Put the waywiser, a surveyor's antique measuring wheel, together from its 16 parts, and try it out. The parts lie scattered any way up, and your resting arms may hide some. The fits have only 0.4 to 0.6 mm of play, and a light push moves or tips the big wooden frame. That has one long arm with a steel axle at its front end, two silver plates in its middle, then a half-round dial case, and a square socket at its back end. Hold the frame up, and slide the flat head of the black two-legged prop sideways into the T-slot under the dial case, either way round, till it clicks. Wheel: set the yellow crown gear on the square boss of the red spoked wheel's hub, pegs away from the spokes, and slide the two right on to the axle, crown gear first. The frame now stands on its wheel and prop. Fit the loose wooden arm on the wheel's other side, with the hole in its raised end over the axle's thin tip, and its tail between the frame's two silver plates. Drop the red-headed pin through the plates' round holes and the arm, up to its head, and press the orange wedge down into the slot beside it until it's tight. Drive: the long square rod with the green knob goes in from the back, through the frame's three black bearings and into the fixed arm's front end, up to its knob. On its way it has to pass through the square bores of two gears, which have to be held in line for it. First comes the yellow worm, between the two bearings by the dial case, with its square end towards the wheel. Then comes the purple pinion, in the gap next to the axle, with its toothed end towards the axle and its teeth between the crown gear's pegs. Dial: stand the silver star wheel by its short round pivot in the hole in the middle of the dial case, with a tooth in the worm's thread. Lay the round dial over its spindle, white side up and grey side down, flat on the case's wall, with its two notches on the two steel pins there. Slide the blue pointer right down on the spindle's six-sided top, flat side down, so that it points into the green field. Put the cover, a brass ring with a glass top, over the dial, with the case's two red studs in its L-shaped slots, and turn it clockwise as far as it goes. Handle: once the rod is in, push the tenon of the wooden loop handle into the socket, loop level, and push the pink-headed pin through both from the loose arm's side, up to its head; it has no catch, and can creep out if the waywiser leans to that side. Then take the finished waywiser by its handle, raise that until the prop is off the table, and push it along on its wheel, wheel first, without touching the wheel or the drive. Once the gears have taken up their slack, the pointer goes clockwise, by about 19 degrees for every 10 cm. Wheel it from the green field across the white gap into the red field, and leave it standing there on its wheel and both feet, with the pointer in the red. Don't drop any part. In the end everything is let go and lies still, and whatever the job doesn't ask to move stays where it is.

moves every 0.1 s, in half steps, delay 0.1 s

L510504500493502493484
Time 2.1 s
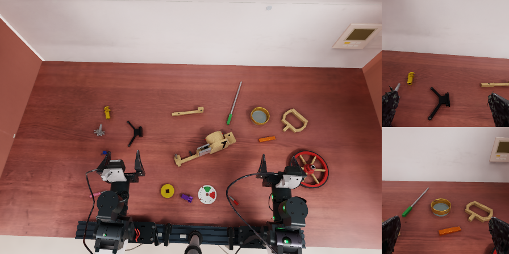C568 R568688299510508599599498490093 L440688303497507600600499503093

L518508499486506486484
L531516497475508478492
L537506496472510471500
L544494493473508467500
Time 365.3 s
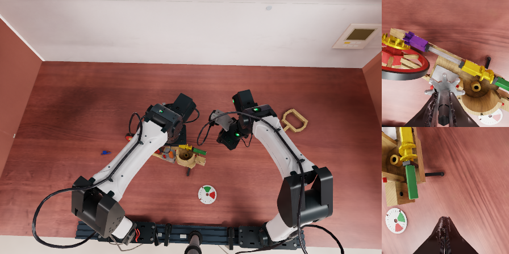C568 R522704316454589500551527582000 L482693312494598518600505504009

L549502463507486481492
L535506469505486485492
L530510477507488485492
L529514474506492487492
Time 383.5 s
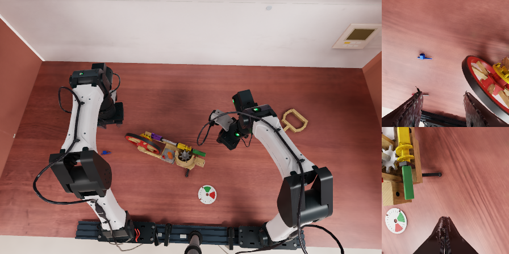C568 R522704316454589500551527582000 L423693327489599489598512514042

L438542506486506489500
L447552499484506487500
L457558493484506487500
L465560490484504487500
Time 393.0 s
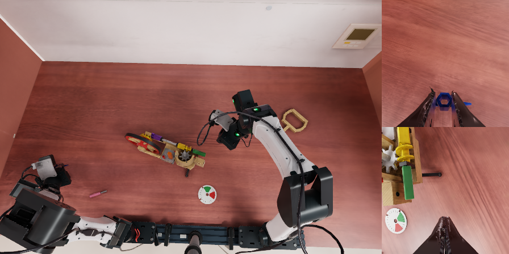C568 R522704316454589500551526582000 L366726300476559577596503527015

L528518490519512497490
L532520491513510494490
L529518497509508495490
L529518499505508497490
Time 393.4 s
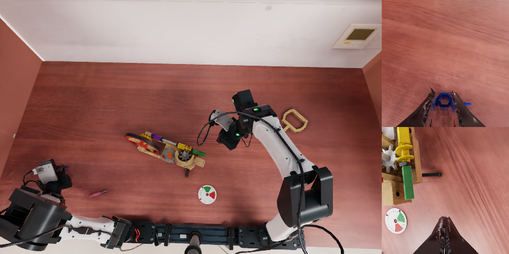C568 R522704316454589500551526582000 L366729299477552582597503526015

L529520497503506496490
L527518496503506496490
L527514496503506496490
L527508496503506496490
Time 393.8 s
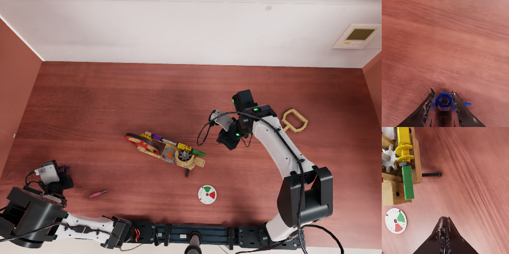C568 R522704316454589500551526582000 L366731299477553582597503526015

L525504498503506496490
L525502498505506497490
L525502498505506497490
L525502498505506497490
L523502498
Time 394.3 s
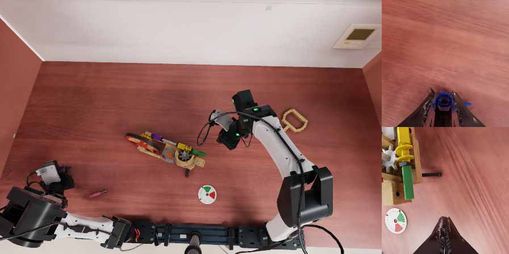C568 R522704316454589500551526582000 L368732299478552582597502525015

L512498498
L506498499
hold
hold
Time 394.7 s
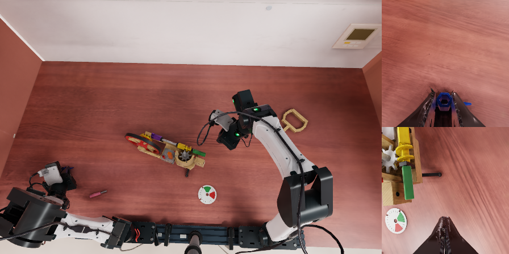C568 R522704316454589500551526582000 L369732299480551583597501523015

hold
hold
hold
R494502473499500492540 L500498500500498502520
R491502446500498486540 L500498500500498502520
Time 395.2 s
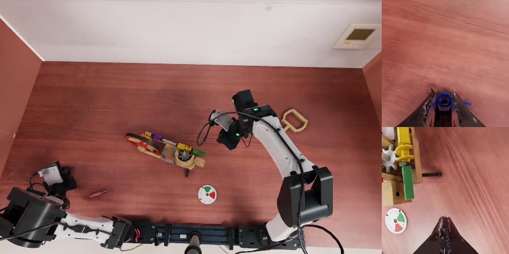C568 R522704315455589500551526582016 L370732299480551584597501523018

R487500419501502480540 L499490494500498500516
R492490416506506479540 L498482488
R495488418506512479540 L497472481499500504500
R501502419506514479525 L500466474501500506500
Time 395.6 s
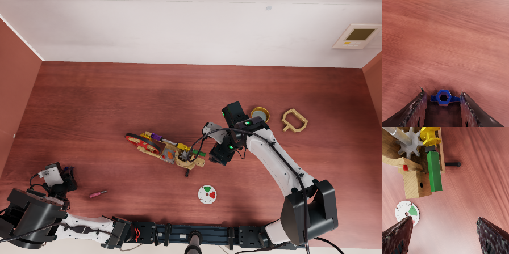C568 R518704301463593498551522583082 L370731297480552583597499524034

R503514419506516477510 L504466466499500506500
R505520420508518477500 L509468461
R506526424511520480500 L508474479498494502500
R508534426513522482500 L509478497494488499500
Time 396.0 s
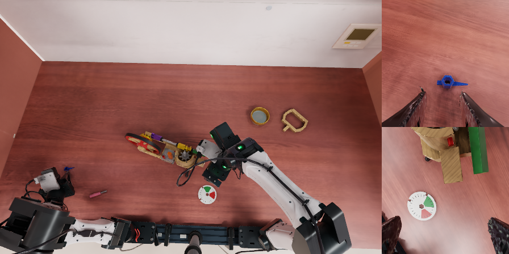C568 R516707287473596503555513583091 L371727291477553582596500526034

R510538429513522482500 L511486508491482492500
R513544431514522486500 L505492509490472488506
R516548438516524488500 L501498506490466486506
R518550440518524491500 L497500504492462487500
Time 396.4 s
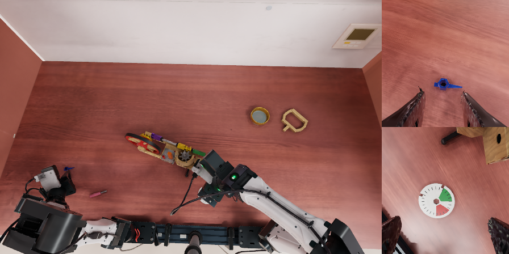C568 R514714274478597510558505581091 L373725293473556578594499534039

R508556467511524496500 L491498503492454485500
R499562494506524499500 L492496501493448483500
R505546507504520499500 L488492502495442483500
R517532497499514494500 L482488501495438483500
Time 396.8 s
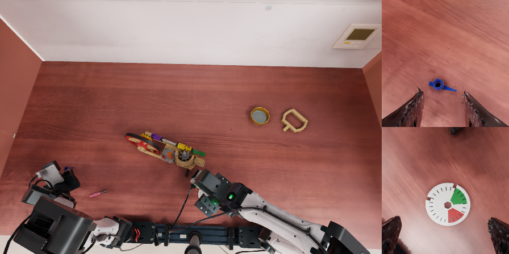C568 R512721270477596516564502577091 L374724295465561571588495548039

R517516497501508494500 L477480504496436485500
R512510500503506494500 L473474506496434487500
R512510500503504494500 L471470505498434489500
R512510500501504494500 L464466506499432492500
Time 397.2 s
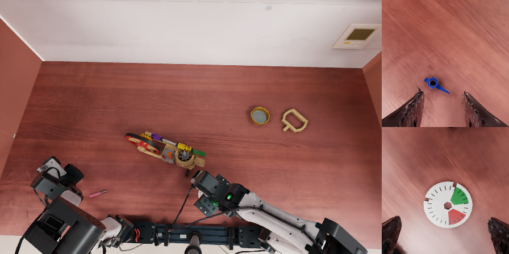C568 R512723270479596516566502575091 L376724297456568558573490567039

R510508500 L465470504497432491500
R508506499 L469478503495434491500
R506504499 L471474503495434493500
L473472506497434495500
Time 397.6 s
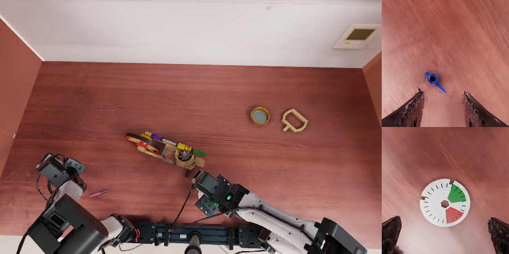C568 R514724270481597517567500574091 L377723298450576542552488584039

L474472508496434497500
L476472510496434497500
L478470511496434497500
L478468513498434500500
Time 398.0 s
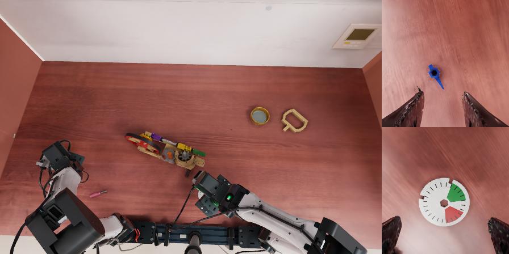C568 R514724270481597517567500574091 L378722300448583520525493597039

L477468514498434502500
L479470515497436504500
L476474512497436506500
L474480512497438508500
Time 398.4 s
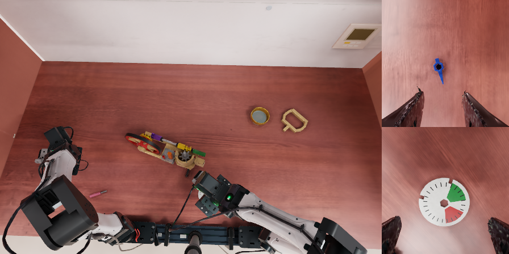C568 R514724270481597517567500574091 L378720301452588499497499600039

L470492507500452510500
L471500503502468512500
L476504496500482510500
L478504498498490510500
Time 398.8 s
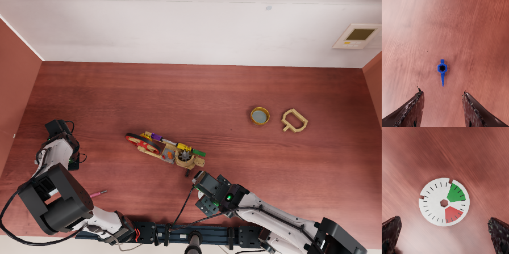C568 R514724270481597517567500574091 L377722302453588491481500598039

L478506498498492510500
L479510490495492507500
L482514487493492505500
L484514485493494505500
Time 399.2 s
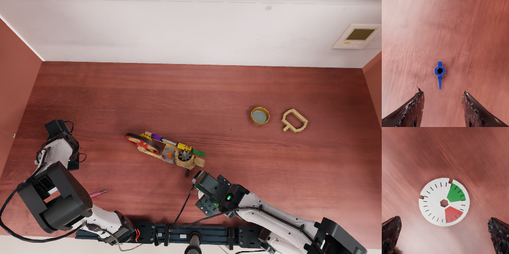C568 R514724270481597517567500574091 L375723302453588491480499598039

L486510489495494505500
L489508490495496505500
L492508489493496505500
L494508489493496505500
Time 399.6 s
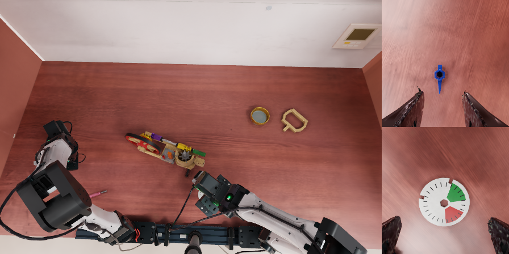C568 R514724270481597517567500574091 L374723302452588491479498598039

L494508489491496505500
L494508489491496505500
L494504489493496505500
L493498493497496506500
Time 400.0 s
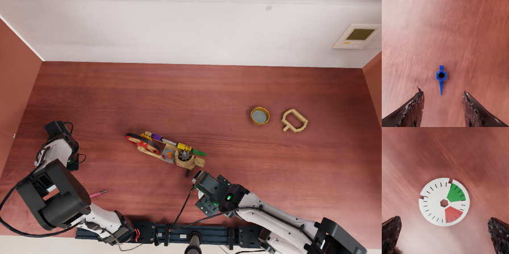C568 R514724270481597517567500574091 L374725301452587489478501598039

L497498495
hold
hold
hold
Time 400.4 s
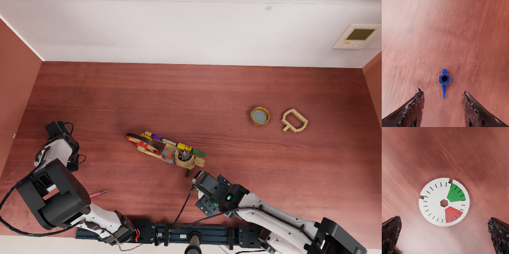C568 R514724270481597517567500574091 L373724300451586487477501597039

hold
hold
R495514505 L494512499
R490526509 L488524498
R491526507 L489526492
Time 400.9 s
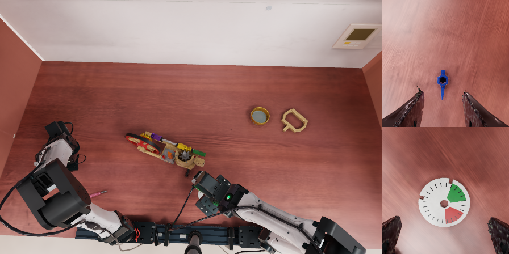C568 R513725270481597517567500574091 L373725301450586489476499597039

R497526504500500500500 L490528488
R497522504 L491522492
R499522506500502502500 L491522494
R501516504 L495516495497504495500
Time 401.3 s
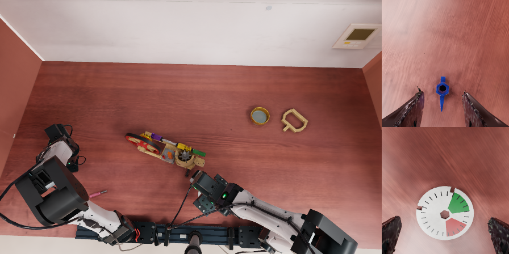C568 R512730271481597517567500574091 L371729300450585488475499597039

R502516502 L495516495497504495500
R498516502 L492516497
R498520502502500500500 L492518499
R500520502 L494520497497504495500
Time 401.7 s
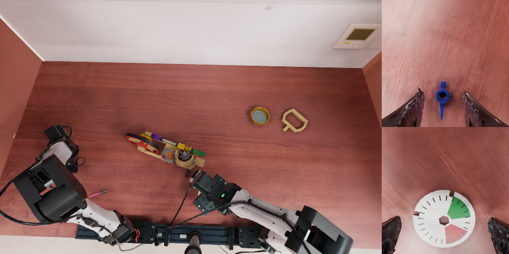C568 R511732272481597517568500574091 L369731300450585487475499597039

R502514500 L498514498497504495500
R502508500 L500510498499504496500
L500504500
L500504498498506498500
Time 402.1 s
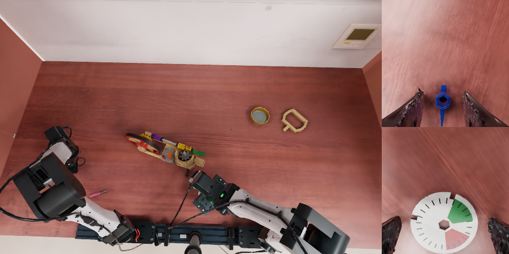C568 R512733272481597517568500574091 L369732299450586487474500597039

L500504500498506498500
L500504498499504496500
hold
hold
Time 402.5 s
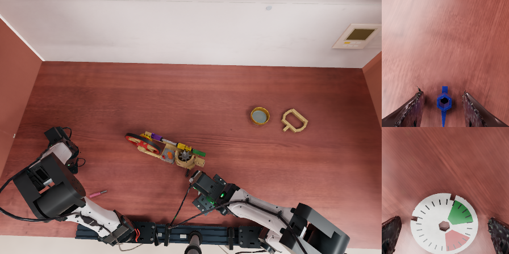C568 R511733272481597517568500574091 L369733299450586487476501597039

L501502504
hold
hold
hold
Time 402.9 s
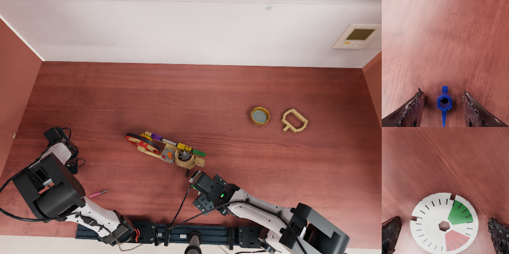C568 R511734272480596518568500574091 L369733299451586487476501597039

hold
hold
hold
R500500500500500500460 L498496502500500502461
R500500500500500500460 L498496502500500502461
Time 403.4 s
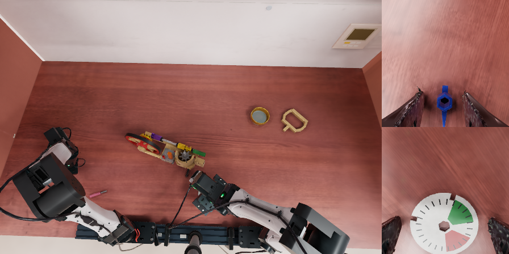C568 R512734272481596518568500574072 L369733299451586487476501597016

R500500498500500500460 L498496502500500502485
R500500498500500500460 L498496502500500502488
R500500500500500500460 L498496502500500502488
L498496502500500502488
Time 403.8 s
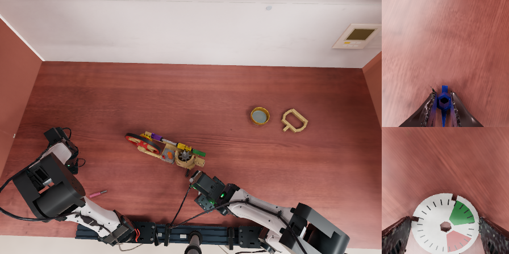C568 R512734272481596518568500574071 L369733299451586487476501597013

L498496502
L498496502
L498496502
L498496502
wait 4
R493484505502500502490 L497484508504500503490
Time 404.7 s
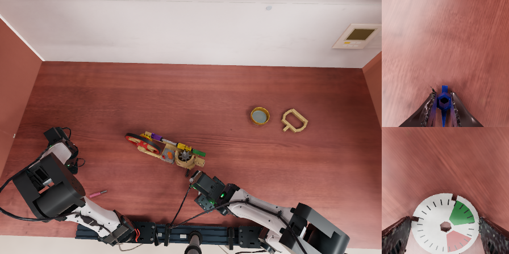C568 R512734272481596518568500574071 L369733299451586487476501597013

R486470510505500507490 L493468515505500505490
R484444513505500507490 L495444519507502505490
R479418517507498509490 L496424522509502508490
R461400526506490511490 L509424518511510506490
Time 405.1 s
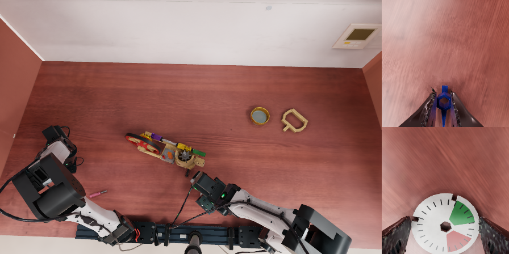C568 R514731270484597515568500574071 L369729299451586486477503597013

R450394532504482511490 L522434512513516504490
R446396542503470507490 L536454506514528500490
R443398549503462505490 L550476502513538496490
R450418546503464505490 L550496502509536493490
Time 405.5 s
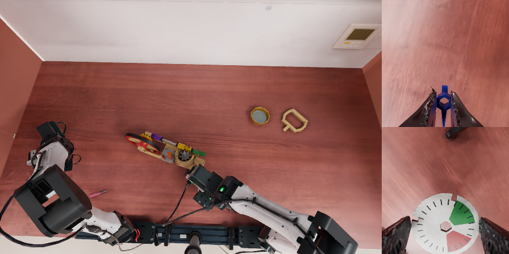C568 R509717275483598513560500580071 L371719301447584497486494599013

R457424541504460503490 L554502505509542495490
R463418540500454500490 L560502506511546496490
R464428537501462504490 L553502501509540495490
R461424542503458507490 L554500503511542498490
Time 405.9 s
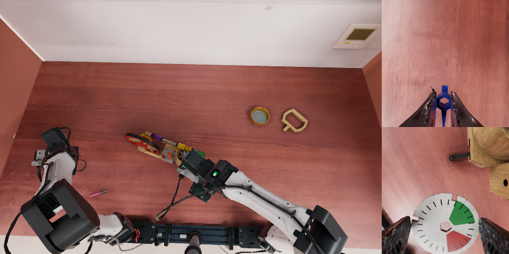C568 R505707281483598509544500590071 L377717301447584511504490599013

R465420539501452504490 L560504506512548500490
R467434537503462507490 L552506503509540497490
R465436539505458509490 L556506503509544497490
R469436538501452504490 L560506506510548500490
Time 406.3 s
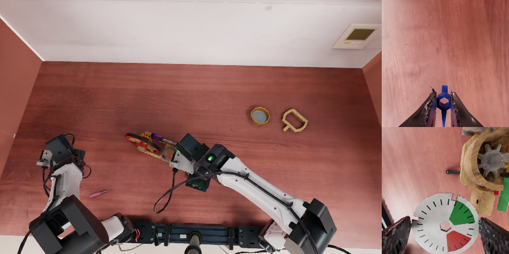C568 R502699285484599504527501596071 L382716302448582524522485596013

R462434546501446506490 L567506499512554500490
R459436550500442510490 L569506499514558502490
R460448548500440510490 L571506502514562502490
R459456550500440512490 L572508504514562502490
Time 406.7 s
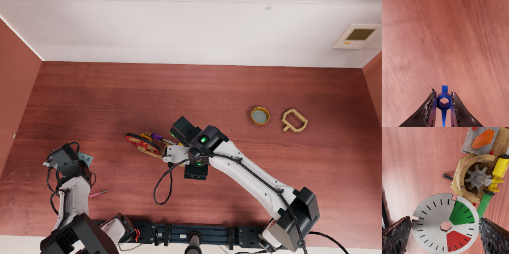C568 R499691293485599497502504600071 L391716301453578542545480587013

R458468548500440512490 L572506504514562502490
R460476548500440514490 L574504506514562500490
R460488546499440516490 L574504506516562503490
R462498546499440516490 L576502508516562503490
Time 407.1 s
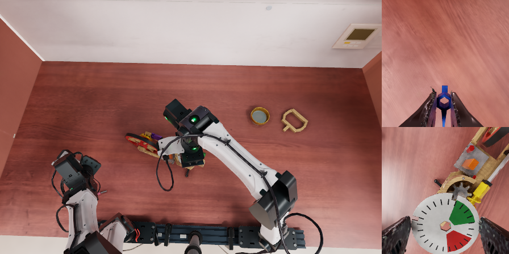C568 R494689301484598490474505596071 L399715301464574557567477571013

R473512530500452514490 L580504507516564503490
R481522517498466512490 L582504505516564503490
R492526509501480506490 L585508504514564502490
R496538510502490502490 L585506504514564502490
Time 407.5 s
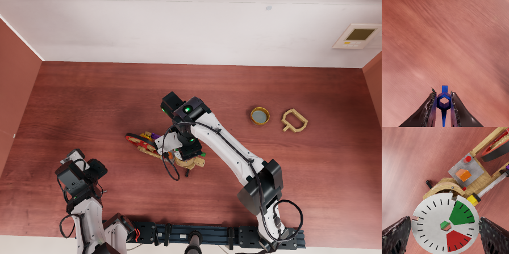C568 R491693306483598487456504590071 L408714302479569569584476549013

R504532503 L585506502516564503490
R504516499 L585506500516564503490
R504504503 L587508498514564500490
L590508497514564498490
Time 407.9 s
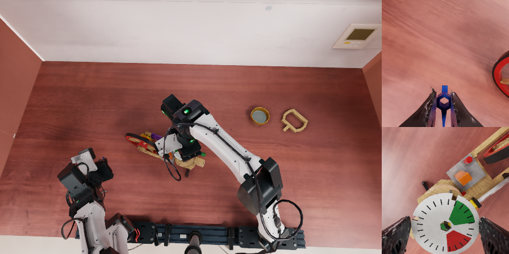C568 R491697306483598486455505589071 L417714302497565576595477523013

L587502498516564499490
L587498498516564499490
L585490502520564499490
L578476507524562502490
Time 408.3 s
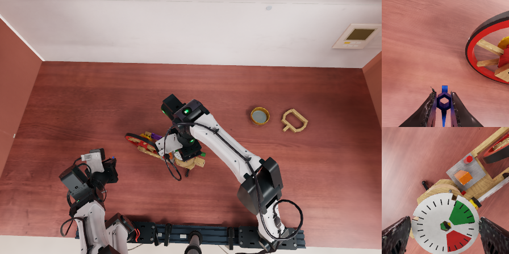C568 R491697306483598486454505589071 L425714302517562577598479496013

L578472505526564502490
L576468505528564503490
L574464506532564503490
L574464504532564503490
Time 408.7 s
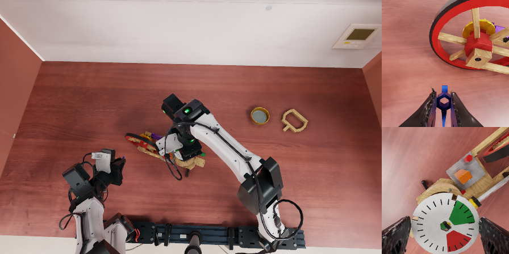C568 R491697306483598486454505589071 L433713302534558574594481472013

L575464502532564501490
L575464502532562501490
L573464502532562501490
L571464500531560499490
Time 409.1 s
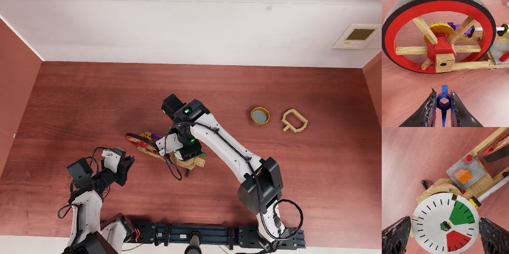C568 R491698306483598486454505589071 L444711302555553564580487442013

L567466501531558497490
L561468500531552495490
L553470499527544494490
L545474495526536492490
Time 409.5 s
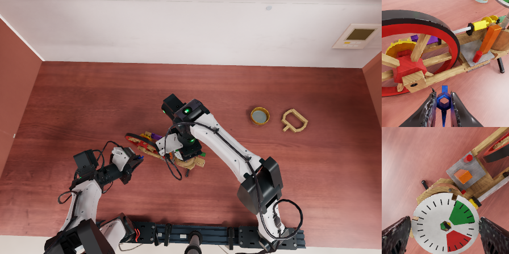C568 R491698306483598486454505589071 L450710302568550553565492424013

L537476494522528491490
L534480491518524489490
L534480491516522488490
L532480493516522487490
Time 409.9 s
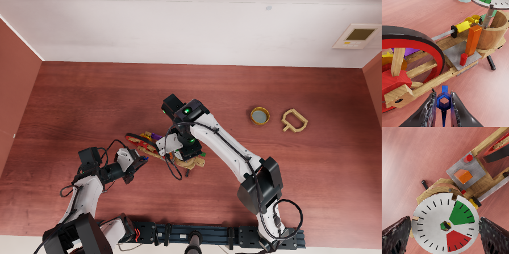C568 R491698306483598486454505589071 L454710301574548547555497417013

L532480493516522487490
L527478494514518486490
L523476498514514488490
L516476499512510488490
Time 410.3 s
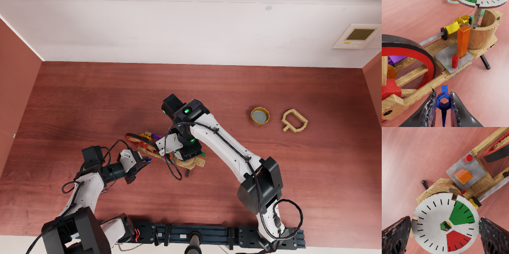C568 R491698306483598486454505589071 L457710300578547542548500412013

L514478498508508487490
L514480498508506487490
L514478500508504487490
L512482498506504489490
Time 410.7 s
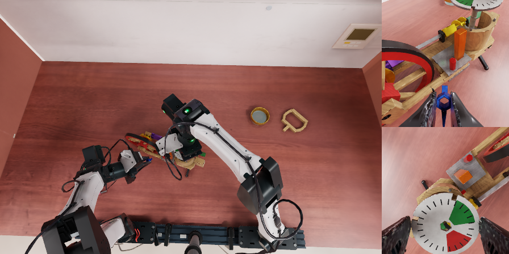C568 R491698306483598486454505589071 L458710300579545541546500411013

L509486497504502490490
L506490499503502494490
L502496498
hold
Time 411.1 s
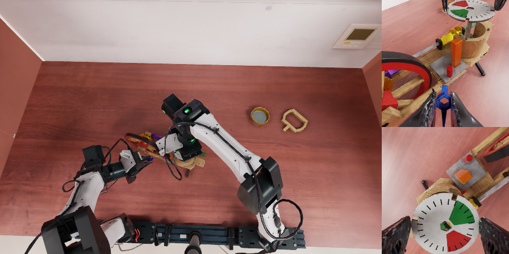C568 R491698306483598486454505589071 L459708300582541541545500411013

hold
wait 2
R500504498
R500510498
R501510496
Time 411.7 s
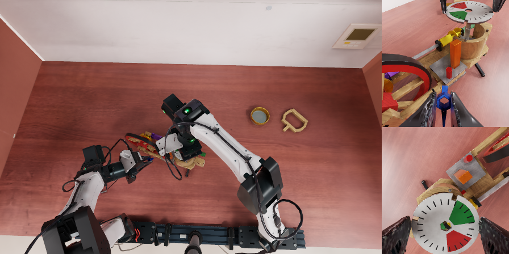C568 R491698306483598487454504589071 L459708300582540541545501410013

R506514491496500499490
R506518489
R506514491
R505506493
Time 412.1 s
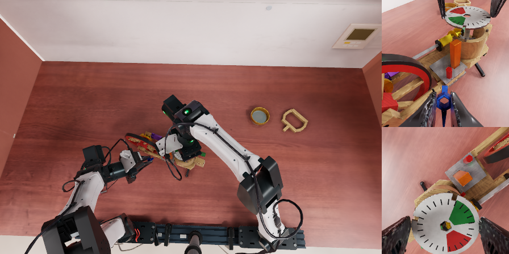C568 R491700306483597485454505589071 L459708300582540541545501410013

R503500494
R503500494
R503500494
R505500495
R503498496
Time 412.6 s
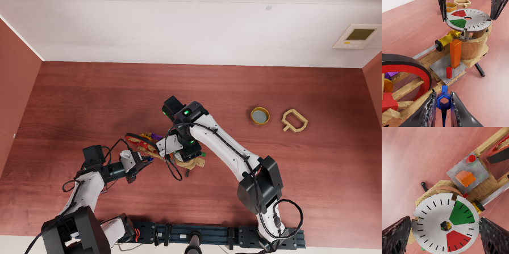C568 R491701305483597485454506589071 L459708300582540541545501410013

R502496498
R500494498
R500494498
R500492500
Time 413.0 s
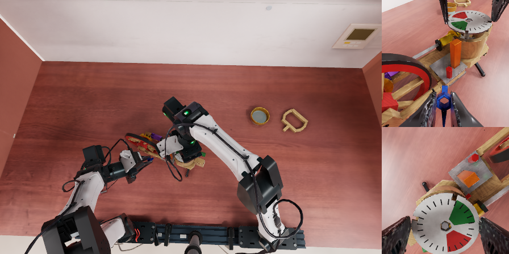C568 R492702305484597484454507589071 L459708300582540541545501411013

R500490500
R500490500
R500490500
R500492500
R500496500
